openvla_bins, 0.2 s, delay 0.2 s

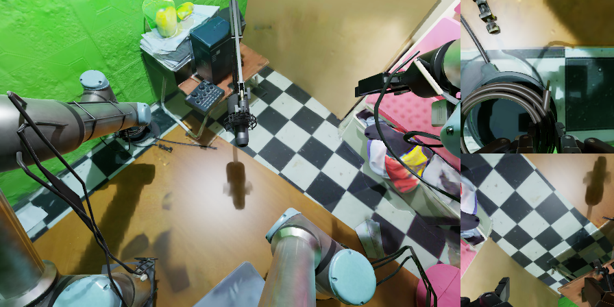R 328 -140 478, -7 -6 100, -100 7 -6, 87. L -489 -111 956, -17 40 90, -68 61 -40, 25. Camera 928, 4 -43 -90

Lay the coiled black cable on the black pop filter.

128 128 128 128 128 128 254 127 135 140 128 128 128 0
